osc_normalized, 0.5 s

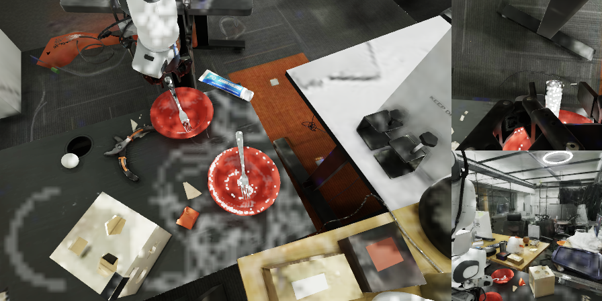R 319 33 58, -25 -12 -96, -43 90 0, 50. Camera 834 207 624, -45 0 -89, -2 100 0

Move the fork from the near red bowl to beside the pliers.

[0.002, -0.002, -0.004, -0.001, 0.002, 0.005, 1.00]
